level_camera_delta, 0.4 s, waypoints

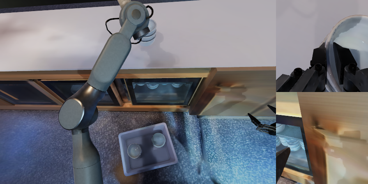R 479 651 244, -33 25 91, 94 0 35, 101. L -55 486 633, -6 69 72, 91 -26 32, 11. Camera 1329, -8 87 48, 100 9 0

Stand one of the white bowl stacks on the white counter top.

L493501506501498501489
